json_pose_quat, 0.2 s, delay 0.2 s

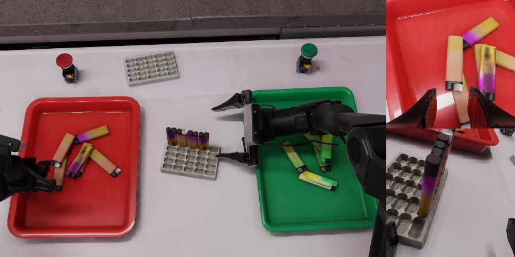R 386 -80 33, 12 88 -46, 97 0 24, 100. L 318 294 69, 57 -29 -76, -35 -93 9, 30. Camera -2 0 871, 43 -2 -90, -6 -100 0
{"right": {"position": [0.386, -0.080, 0.033], "rotation": [0.285, -0.561, -0.646, -0.433], "gripper": 0.100}, "left": {"position": [0.318, 0.294, 0.069], "rotation": [0.104, 0.927, -0.151, 0.327], "gripper": 0.030}}

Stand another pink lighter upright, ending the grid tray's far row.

{"right": {"position": [0.385, -0.083, 0.029], "rotation": [0.281, -0.566, -0.650, -0.423]}, "left": {"position": [0.328, 0.285, 0.060], "rotation": [0.095, 0.925, -0.168, 0.327], "gripper": 0.034}}
